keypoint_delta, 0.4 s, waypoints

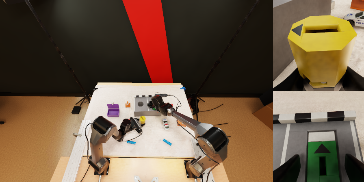R 134 768 499, -4 71 70, 100 3 3, 59. L 24 855 367, 79 38 49, 53 0 -85, 46. Camera 876, -2 77 63, 100 3 0

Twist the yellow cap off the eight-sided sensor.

R509447442431508436434506514 L500500500476500538524500462
